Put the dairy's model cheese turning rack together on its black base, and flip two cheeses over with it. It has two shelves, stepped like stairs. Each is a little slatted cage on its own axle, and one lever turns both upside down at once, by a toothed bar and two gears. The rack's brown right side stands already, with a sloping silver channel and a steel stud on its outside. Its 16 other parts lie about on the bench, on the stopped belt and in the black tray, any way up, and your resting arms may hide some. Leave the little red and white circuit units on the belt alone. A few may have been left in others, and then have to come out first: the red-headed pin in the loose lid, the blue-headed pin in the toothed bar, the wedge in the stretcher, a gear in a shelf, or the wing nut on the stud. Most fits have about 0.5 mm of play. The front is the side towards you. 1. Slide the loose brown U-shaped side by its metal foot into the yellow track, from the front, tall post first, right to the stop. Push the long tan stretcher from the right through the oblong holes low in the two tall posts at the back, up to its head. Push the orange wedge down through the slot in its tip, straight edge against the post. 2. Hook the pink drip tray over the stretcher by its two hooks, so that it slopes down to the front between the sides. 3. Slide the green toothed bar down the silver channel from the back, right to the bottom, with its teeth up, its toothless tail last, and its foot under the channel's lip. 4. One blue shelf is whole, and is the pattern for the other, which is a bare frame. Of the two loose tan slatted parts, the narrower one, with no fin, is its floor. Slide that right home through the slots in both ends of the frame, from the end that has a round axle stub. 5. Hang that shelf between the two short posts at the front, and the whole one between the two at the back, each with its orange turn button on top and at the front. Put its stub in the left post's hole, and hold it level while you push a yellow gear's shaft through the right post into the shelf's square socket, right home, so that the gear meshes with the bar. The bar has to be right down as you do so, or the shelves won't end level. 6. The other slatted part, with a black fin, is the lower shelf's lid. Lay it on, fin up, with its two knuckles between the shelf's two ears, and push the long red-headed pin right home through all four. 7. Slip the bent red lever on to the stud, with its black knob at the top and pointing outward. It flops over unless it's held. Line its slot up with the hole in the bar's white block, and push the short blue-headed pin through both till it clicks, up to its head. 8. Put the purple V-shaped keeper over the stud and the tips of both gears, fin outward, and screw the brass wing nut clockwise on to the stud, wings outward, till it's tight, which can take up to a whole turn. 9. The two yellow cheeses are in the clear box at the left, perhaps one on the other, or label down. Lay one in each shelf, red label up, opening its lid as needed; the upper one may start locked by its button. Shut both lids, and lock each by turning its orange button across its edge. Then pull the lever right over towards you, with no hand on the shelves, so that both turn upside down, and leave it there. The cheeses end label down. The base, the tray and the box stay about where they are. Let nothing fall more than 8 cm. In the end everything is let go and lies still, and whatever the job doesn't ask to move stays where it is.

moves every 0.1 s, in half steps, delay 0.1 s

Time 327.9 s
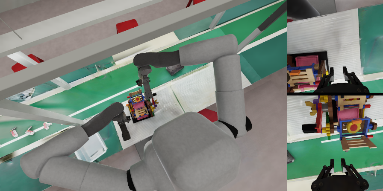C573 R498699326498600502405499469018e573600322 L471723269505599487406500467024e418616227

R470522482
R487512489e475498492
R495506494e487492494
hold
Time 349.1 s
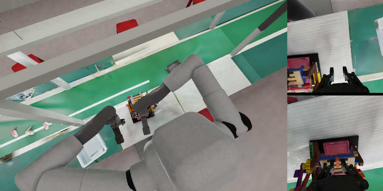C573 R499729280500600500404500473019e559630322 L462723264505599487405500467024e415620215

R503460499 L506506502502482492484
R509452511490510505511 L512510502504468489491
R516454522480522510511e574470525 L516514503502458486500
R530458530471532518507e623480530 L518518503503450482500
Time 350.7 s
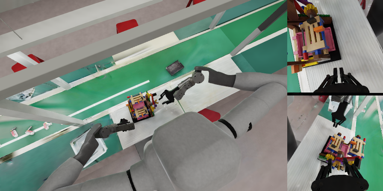C573 R529697299425553460439468573029e646629299 L477736269551581528524517404007e416634192

R506500554454536513500 L513526504486450472500
R488508544458526512500 L513526506486452472500
R477514535464520508500 L515528505484452470500
R475512519473514506500 L513526504483458474500
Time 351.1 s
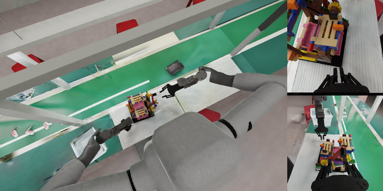C573 R528696310412532466461490592029e645631299 L480741271555573540560499420007e416637192

R481510513480508504500 L512524502484464476500
R492508506489504501500 L515526511490476484500
R500506500 L518532516494486492500
R503504499 L523528520499494496500
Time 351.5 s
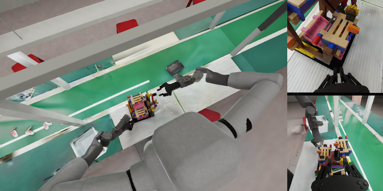C573 R525697312409526468467499594029e642633303 L483746273556569547575482436007e416641195

R503504499 L522528517e505532525
R503504499 L512518510e503522509
R503504499 L501508503
L498502499
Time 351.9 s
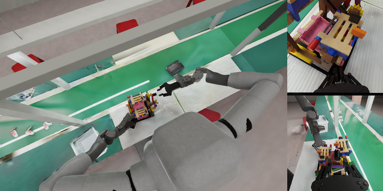C573 R525697312409526468467500594029e642633303 L487749276556568547576481438007e416646200

L498502499
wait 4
L497504501
L497504501
hold
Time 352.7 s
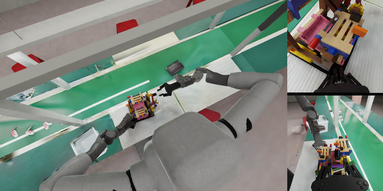C573 R525697312409526468467500594029e642633303 L486750276556568547576481438007e416646200

hold
L502512501
L502516501
L499516497
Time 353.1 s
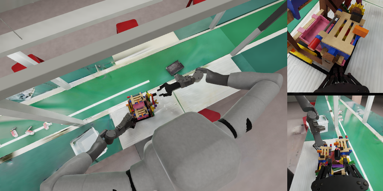C573 R525697312409526468467500594029e642633303 L487750277556567548576481437006e416646200

L496514492
L494512492
L493510487
L493510489
L493510489
L493510489
L493512489
L493512489
L493512489
L493514489
L493514489
L493514489
L493514489
R489504496 L493514489
R477508495 L493514489
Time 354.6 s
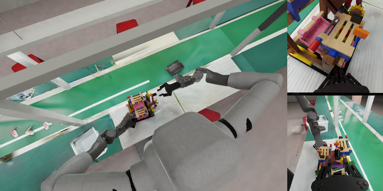C573 R525697312409526468467500594029e642633303 L487751277557566549575481437005e417647201

R464510489 L493514489
R461512485 L493512489
R473508487 L493512489
R484504491 L493512489
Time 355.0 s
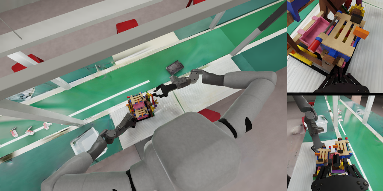C573 R519699311409526468467499594029e639635306 L487751277557566549575481437005e417647201

R491502495499500502493 L493512489
R495500496499500502493 L493512489
R499500497500500500495 L493512489
L493510489
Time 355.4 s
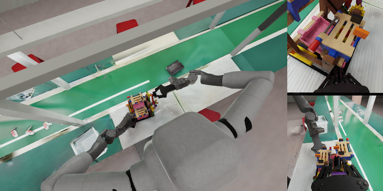C573 R517700310409526468467500594024e638636307 L487751277557566549575481437005e417647201

L493510489
L493510489
L493512489
L493512489
L493512489
L493514489
L493514489
L493514489
L493514489
L493514489
R500498500 L493514489
R503496499 L493512489
R503496497 L493512489
R502496494 L493512489
R502498492 L493512489
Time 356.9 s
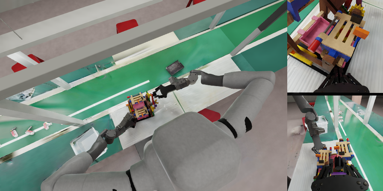C573 R517699309409526468467500594023e638636306 L487751277557566549575481437005e417647201

R502498492 L493512489
R504496489 L493512489
R504496487 L493510489
R504498489 L493510489
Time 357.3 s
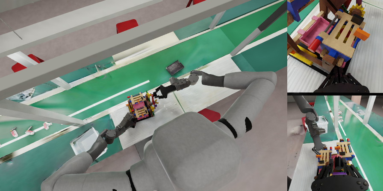C573 R518699308409526469468499595023e639635306 L487751277557566549575481437005e417647201

R502498488 L493512489
R503498484 L493512489
R505498483 L493512489
R505500485 L493512489
